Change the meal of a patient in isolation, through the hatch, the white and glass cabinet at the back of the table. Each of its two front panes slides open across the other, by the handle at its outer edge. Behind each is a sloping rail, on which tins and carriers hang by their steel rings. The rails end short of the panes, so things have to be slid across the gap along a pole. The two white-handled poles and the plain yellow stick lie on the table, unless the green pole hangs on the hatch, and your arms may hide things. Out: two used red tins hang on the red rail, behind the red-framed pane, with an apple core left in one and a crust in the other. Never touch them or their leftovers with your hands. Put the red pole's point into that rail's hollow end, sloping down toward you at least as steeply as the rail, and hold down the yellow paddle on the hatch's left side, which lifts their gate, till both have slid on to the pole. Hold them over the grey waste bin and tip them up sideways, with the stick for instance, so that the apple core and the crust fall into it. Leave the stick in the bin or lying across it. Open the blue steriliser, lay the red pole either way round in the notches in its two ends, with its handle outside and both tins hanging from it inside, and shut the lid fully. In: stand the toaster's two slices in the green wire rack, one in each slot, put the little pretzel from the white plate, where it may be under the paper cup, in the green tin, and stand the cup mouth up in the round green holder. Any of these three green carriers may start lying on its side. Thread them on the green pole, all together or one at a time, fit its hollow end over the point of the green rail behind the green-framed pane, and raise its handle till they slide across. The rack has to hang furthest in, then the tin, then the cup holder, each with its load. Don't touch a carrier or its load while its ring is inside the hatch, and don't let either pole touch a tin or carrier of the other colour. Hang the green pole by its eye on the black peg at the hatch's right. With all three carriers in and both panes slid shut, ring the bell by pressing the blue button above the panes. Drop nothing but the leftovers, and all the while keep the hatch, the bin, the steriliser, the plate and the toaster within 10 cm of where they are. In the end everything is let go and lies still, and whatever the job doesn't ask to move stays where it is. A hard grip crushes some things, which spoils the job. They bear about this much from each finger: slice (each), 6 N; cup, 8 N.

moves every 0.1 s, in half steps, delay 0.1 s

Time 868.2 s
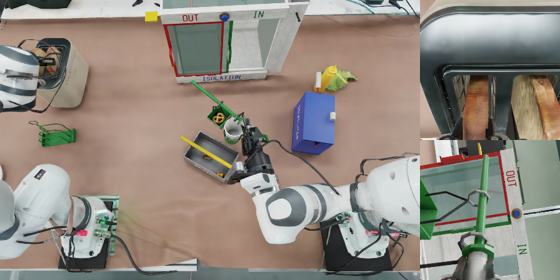C571 R529681330479505598517402508018e625590266 L340709408501582558400501501018e371593284

L504480494
L504464492
L502446492
L502418492
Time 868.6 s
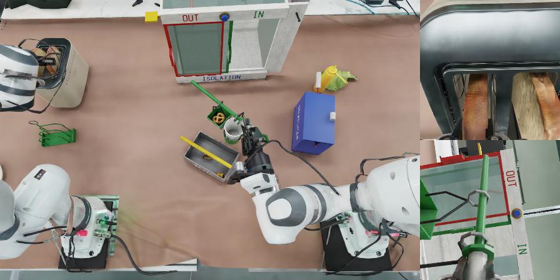C571 R529681330480505598517402508018e625590266 L340709408503582557400501504018e372593284

L500394492
L498378490500494504500
L498372486500494504500
L499372480500494504500
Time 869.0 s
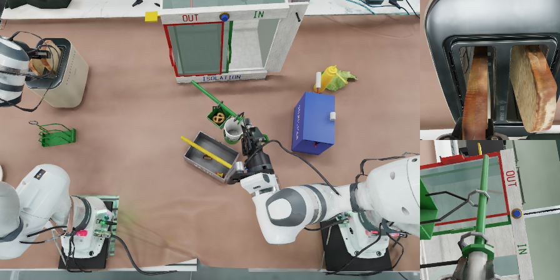C571 R529681330480505598517402508018e625590266 L340700409504582557400502505018e378592280

L499376478500494504500
L495382456500506504500
L492386438498516504500
L488400418498526504500e572506430
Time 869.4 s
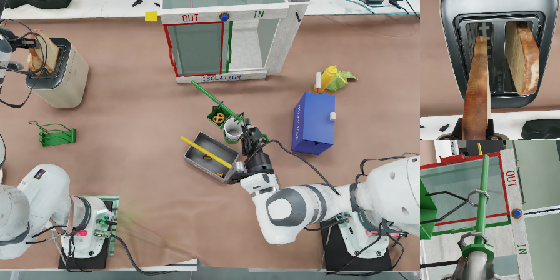C571 R529681330479505598517402508018e625590266 L340685408505582557400501506018e390591274

L491412408500534504500e558506432
L500436428502528504500
L504452424502530504500
L506462418502536504500
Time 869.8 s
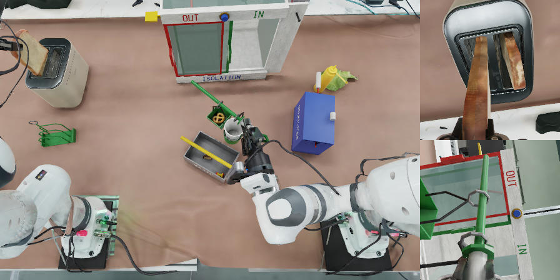C571 R529681330479505598517402508018e625590266 L336672396514582555403502522018e396591266

L510470432502528504500
L504468422502530504500
L506470416502534504500
L507470402502540504500
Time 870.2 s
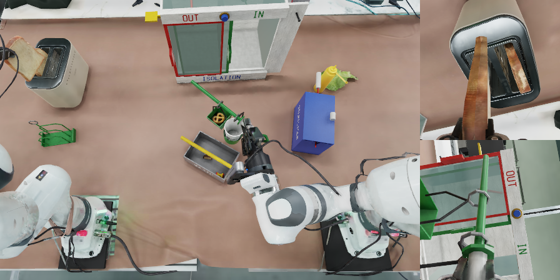C571 R529681330479505598517402508018e625590266 L334670386523582552408502538018e396591263

L503470396502542504500
L503472396502544504500
L503474398502546504500
L503476402504546504500
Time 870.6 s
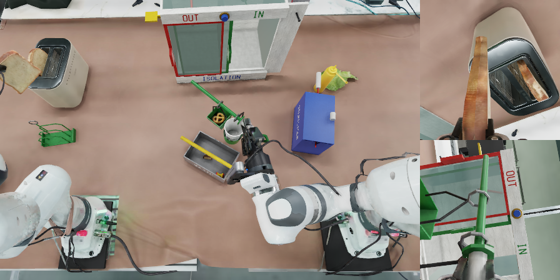C571 R529681330479505598517402508018e625590266 L332669371534582546419502558018e396591260

L501476406504546504500
L499480406504546502500
L497482408502546502500
L492490410502546502500
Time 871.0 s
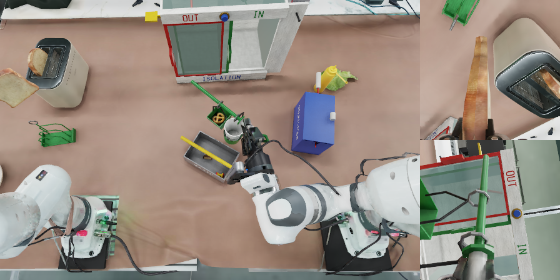C571 R529681330479505598517402508018e625590266 L331669356544582537435501576018e394591258

L488496412502548502500
L486504414502548500500
L486510416502546500500
L490504444502534498500
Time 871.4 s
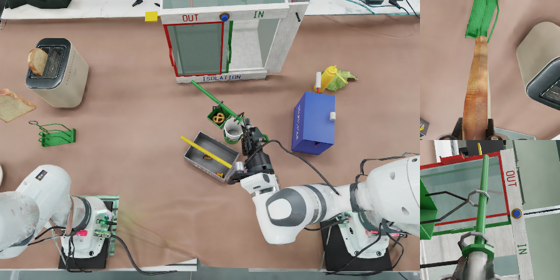C571 R529681330479505598517402508018e625590266 L329672341550582526455500589018e391590258

L489512448502532498500
L492522444502534500500
L493520448500530500500
L495536458502524500500
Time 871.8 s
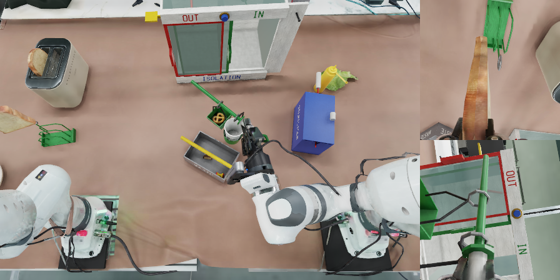C571 R529681330479505598517402508018e625590266 L327677331555582517471500596018e387590259

L497552468502522500500
L501552478502516500500
L502566494502510502500
L504574506
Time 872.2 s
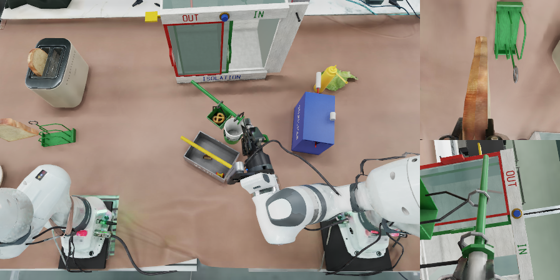C571 R529681330479505598517402508018e625590266 L326685327557581511481501598018e383590261

L506564510
L507560520
L509550528
L509542534
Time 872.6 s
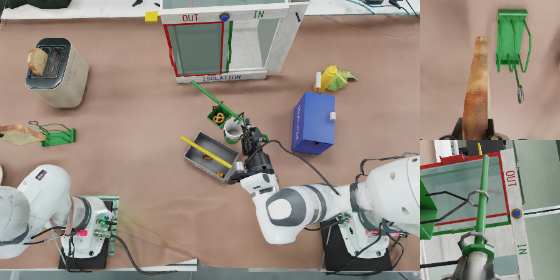C571 R529681330479505598517402508018e625590266 L326696327557581510482501598018e378590263

L509528542
L507518546
L507508546
L507498542
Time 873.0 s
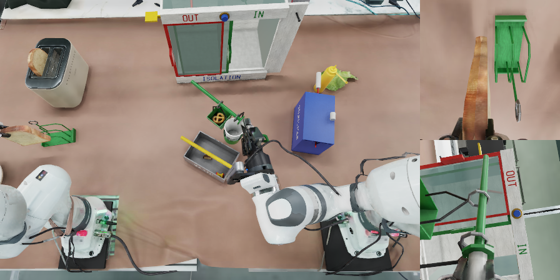C571 R529681330479505598517402508018e625590266 L326703329557582508483502599018e375590266

L507492542506496500500
L505488544506496500500
L503488548506496500500
L503488550506496500500
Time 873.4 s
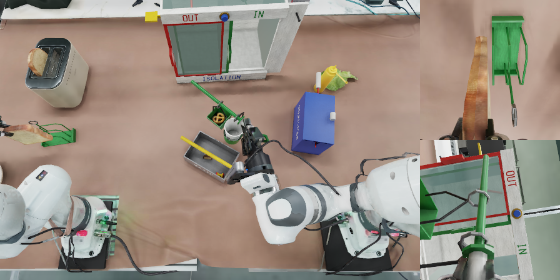C571 R529681330480505598517402508018e625590266 L326705331556582507484502599018e373590267

L503490552506494500500
L505488546506494500500
L505486540504494500500
L505484534504494500500
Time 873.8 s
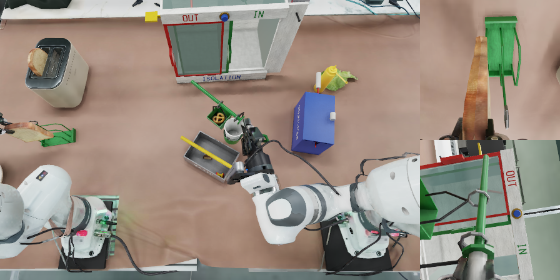C571 R529681330480505598517402508018e625590266 L325706333556582507485501599018e372590268

L505482532504494500500
L505482532504494500500
L505482532504494500500
L505484526502494500500
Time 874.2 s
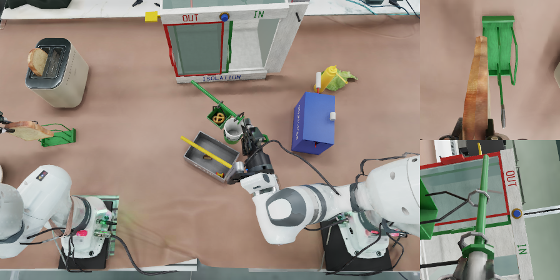C571 R529681330480505598517402508018e625590266 L325705334556582508485501599018e372590269

L506488516
L504494506
L502496500
hold
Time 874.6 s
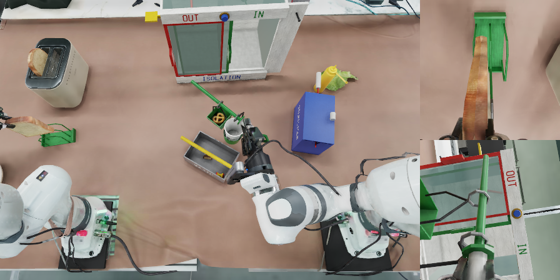C571 R529681330480505598517402508018e625590266 L326704338556582510483500599018e372590269

L500498496
L500498496
L500498496
L500498496
L500498496
L500498496
L500498496
L502498496
L502500496
L502500496
L502502496
L502502496
L502502496
hold
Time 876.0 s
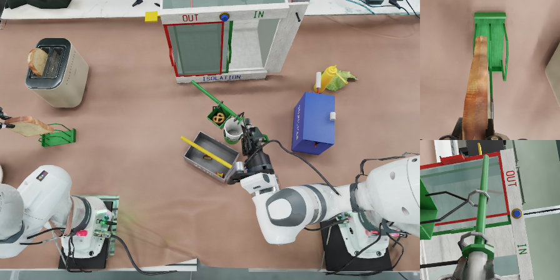C571 R529681330480505598517402508018e625590266 L326703338556582510482500598018e372590269

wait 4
L504504502
L508508502
L512512504
L514514504
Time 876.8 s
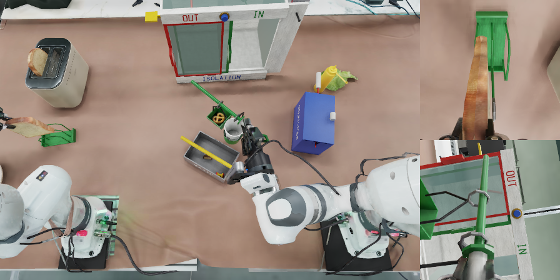C571 R529681330480505598517402508018e625590266 L327704337557582510482500598018e373590268

L512520506
L510524508
L508526508
L506526510
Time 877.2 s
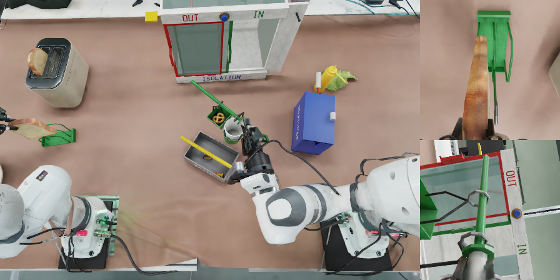C571 R529681330480505598517402508018e625590266 L328706337557582510481501598018e373590268

L504524510
L504524512
L502528512
L502532512
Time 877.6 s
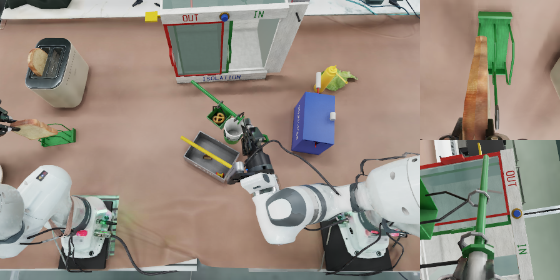C571 R529681330480505598517402508018e625590266 L328708337556582511480501598018e373590268

L502530510
L502528510
L502528510502506500500
L502528510502506500500
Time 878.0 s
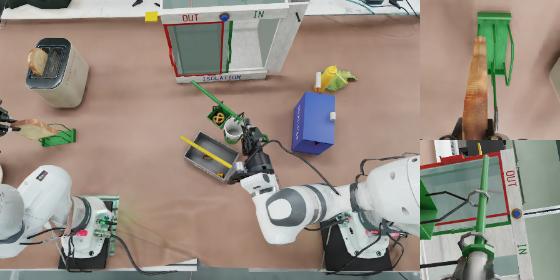C571 R529681330480505598517402508018e625590266 L328708337556582511480500598018e373590268

L504528508502506500500
L504526508502506500500
L502526508
L502524506
L502522504
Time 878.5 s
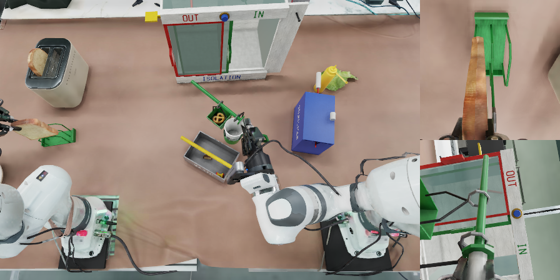C571 R529681330480505598517402508018e625590266 L328709338556582512481499598018e373590269

L500520504
L500520504
L500518504
L500516502
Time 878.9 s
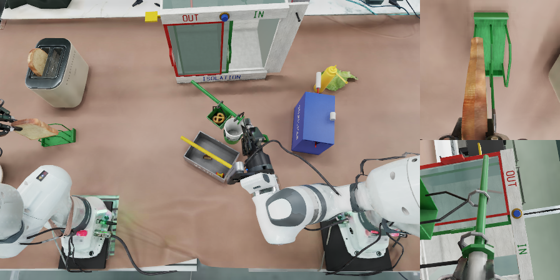C571 R529681330480505598517402508018e625590266 L328709338556582511481499598018e372590269

L500514502
L500512502
L500512502
L500510502
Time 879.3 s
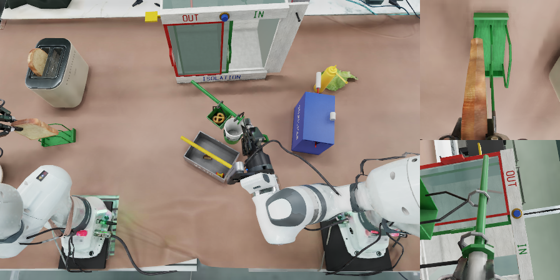C571 R529681330480505598517402508018e625590266 L328710338556582511481499598018e372591269

L500508502
L500508502
L500506502
L500506502
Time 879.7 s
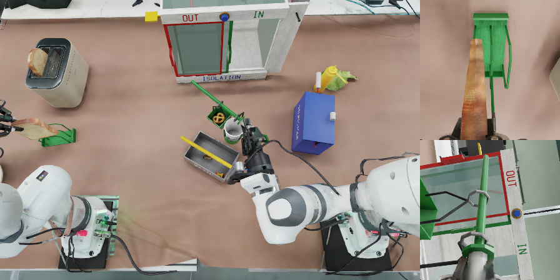C571 R529681330480505598517402508018e625590266 L328711338556582511482499598018e371591270

L498504500
hold
hold
hold
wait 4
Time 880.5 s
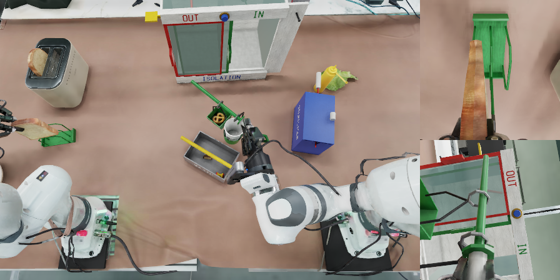C571 R529681330480505598517402508018e625590266 L329712338556582511482499598018e371591270

L500496502
L500492506
L502488508
L502486510500502500500
L504482512
L502480514
L502480512
L500480510
L498480510
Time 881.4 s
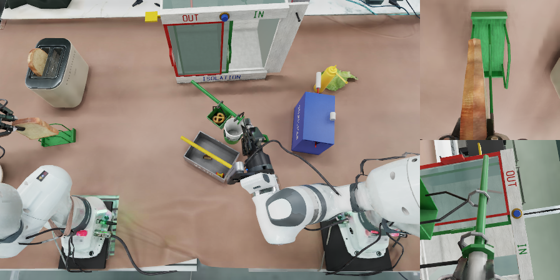C571 R529681330480505598517402508018e625590266 L329712339556582510483499599018e371591270

L498480510
L498480508
L496480508
L498482506
L502484502
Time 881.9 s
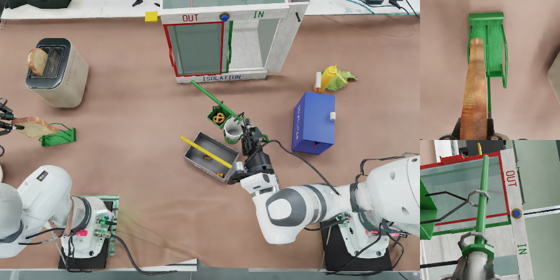C571 R529681330480505598517402508018e625590266 L329711340556582510484499599018e371591270

L504490500
L504494498
L504496496
L502498496
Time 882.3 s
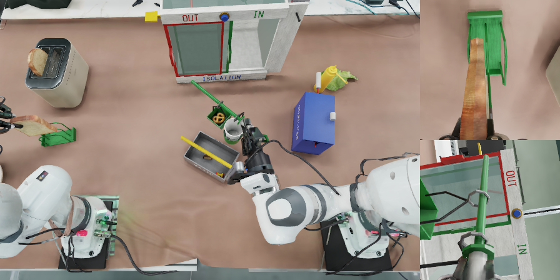C571 R529681330480505598517402508018e625590266 L329709340556582510483499599018e371591270

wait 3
L504502498500498500500
L506506498500494500500
L506512498500494500500
L506518498
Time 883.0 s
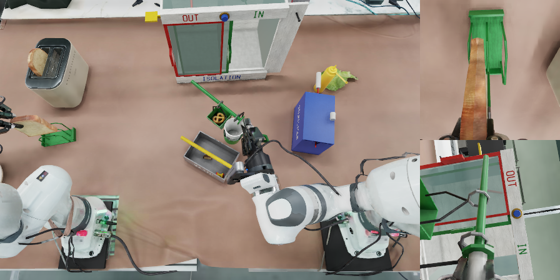C571 R529681330480505598517402508018e625590266 L329709340557582510482500598018e371591270

L506524496
L502530498
L500528500
L500530500
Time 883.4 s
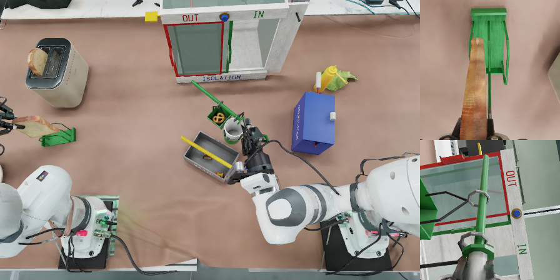C571 R529681330480505598517402508018e625590266 L330710340557581511481501598018e371591270

L498532502
L498532502
L498528504
L498524504
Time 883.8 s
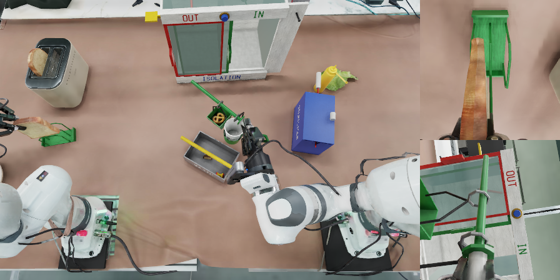C571 R529681330480505598517402508018e625590266 L330712339557582511480501598018e370591270

L498522504
L498520504
L500518504
L500516504
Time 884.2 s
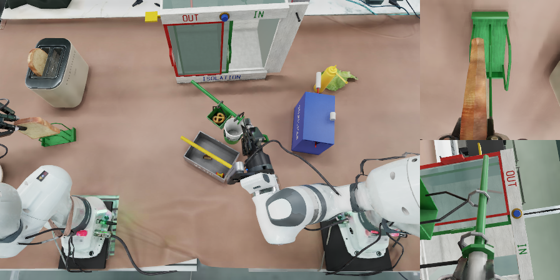C571 R529681330480505598517402508018e625590266 L330713340556582511479501598018e370591271

L502512502
L502506502
hold
hold
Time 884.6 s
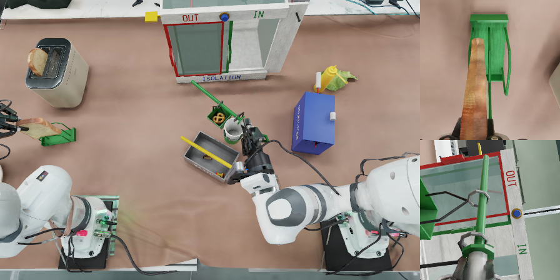C571 R529681330480505598517402508018e625590266 L330715340556582511480500598018e369591271

hold
hold
L500518500
L500538500
L504554500
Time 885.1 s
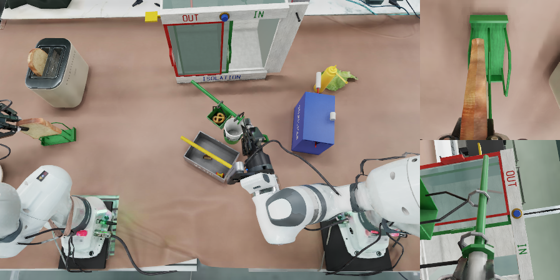C571 R529681330480505598517402508018e625590266 L330716340556582512480499598018e369591272

L508562500
L506546502
L512538502
L514530504
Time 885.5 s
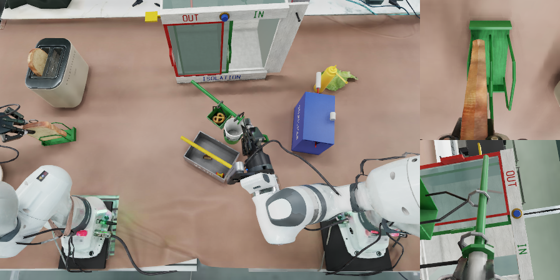C571 R529681330480505598517402508018e625590266 L331724340556582512480499598018e365592274

L512522504
L510520502
L508520500
L506520500
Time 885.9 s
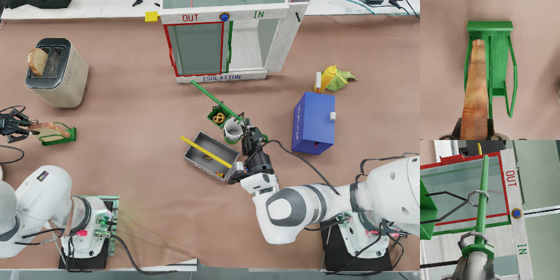C571 R529681330480505598517402508018e625590266 L332727341556582512480500598018e364593275

L504520500
L504522500
L504522502
L504518502
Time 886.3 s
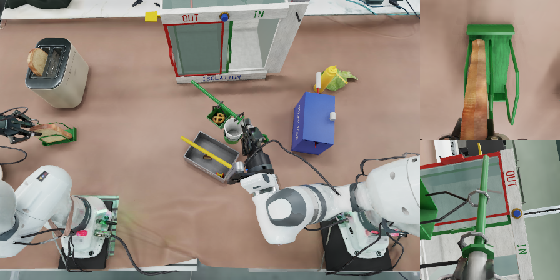C571 R529681330480505598517402508018e625590266 L332730340556582512480500598018e362593276

L502512502
L502506500
hold
hold
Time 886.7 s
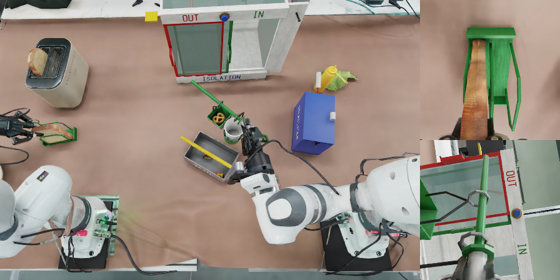C571 R529681330480505598517402508018e625590266 L333732341556582512480500598018e361594277

hold
L502500502500500500506
L502500502500500500506
L500500500500500500506
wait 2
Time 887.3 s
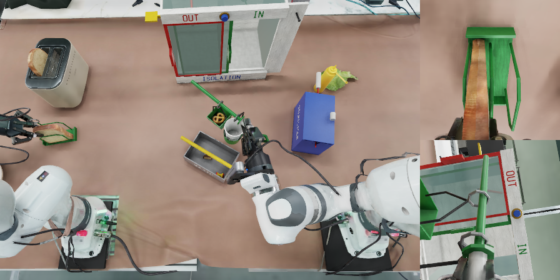C571 R529681330480505598517402508018e625590266 L333732341556582512480500598024e361594277

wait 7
L492488498
L484478496
L478466495
L472454495
L468424491
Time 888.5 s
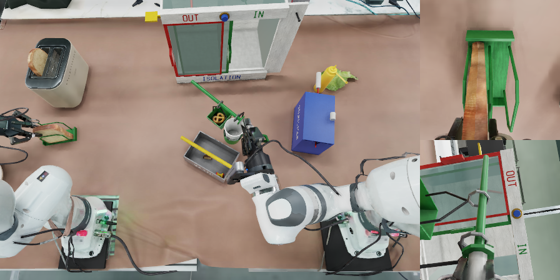C571 R529681330480505598517402508018e625590266 L331731341556582513479499598024e361594277

L462398485
L462384497496494502500
L464382509494484502500
L475406531492468504500
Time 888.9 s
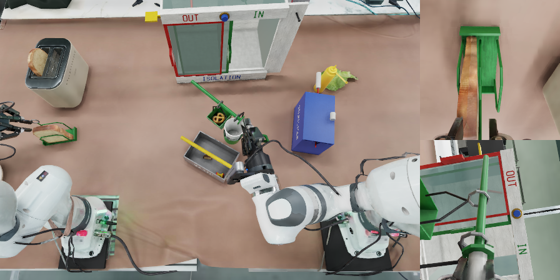C571 R529681330480505598517402508018e625590266 L327722343557581515478497598024e363593275

L489430552492458502500
L498448568494450500500
L504460580494446498500
L506466584494444500500
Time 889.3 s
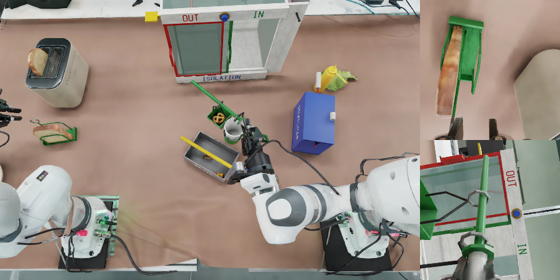C571 R529681330480505598517402508018e625590266 L323710351552581526458498591024e369591272

L508468584494444500500
L510466582494444500500
L510464580496444500500
L510464578496444500500
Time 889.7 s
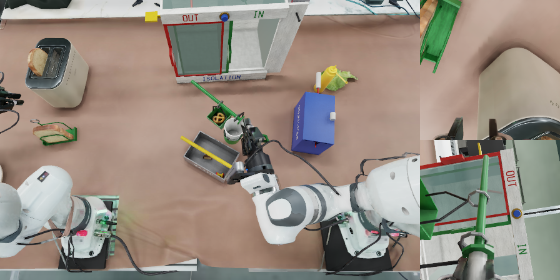C571 R529681330480505598517402508018e625590266 L322707366544581539435499576024e371591272

L508464576496444500500
L510464576496444500518
L510464578496444500518
L510462578498444500517
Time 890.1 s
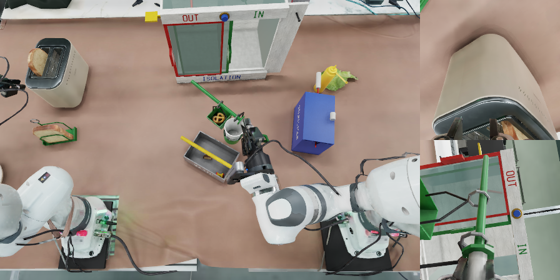C571 R529681330480505598517402508018e625590266 L322703378533581548418499558026e374591272

L508462580498444500505
L508464574498446500500
L506464568500452498500
L506466560500460498500
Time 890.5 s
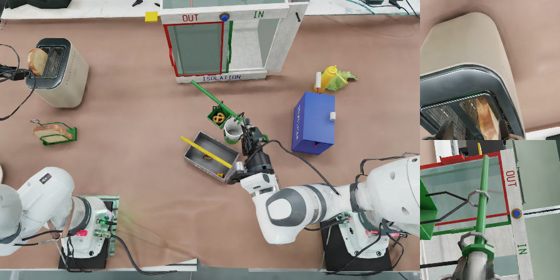C571 R529681330480505598517402508018e625590266 L322700391516583554405499530043e377591274

L503472544502474498500
L501476540502478498500
L499480538500482498500
L499482538500482498500
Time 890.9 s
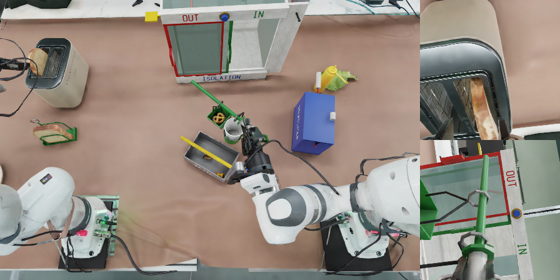C571 R529681330480505598517402508018e625590266 L323697396508582556401499515043e378591274

L501486540500484498500
L499488538498486498500
L499490536498488500500
L499490538498488500500
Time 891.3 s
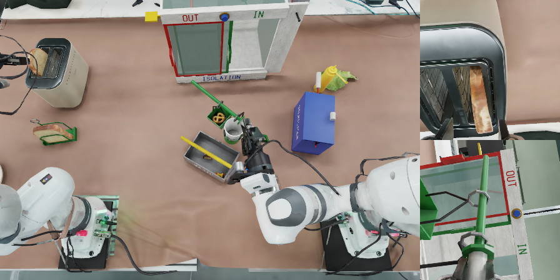C571 R529681330480505598517402508018e625590266 L323695399504582557400500507043e378591275

L499490536498490500500
L499492530498492500500
L499494524
L499494520
